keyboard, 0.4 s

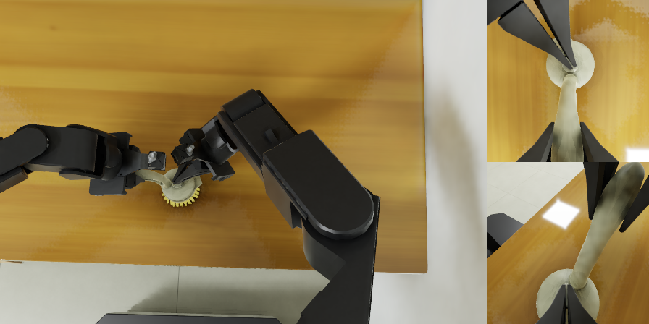R -120 937 213, -71 55 -44, -52 1 85, 1. L -186 895 213, 36 93 3, -4 4 -100, 21. Camera 1019, 0 97 25, 100 0 0

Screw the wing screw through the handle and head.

R> f8 w1 x1 L> f2 x21
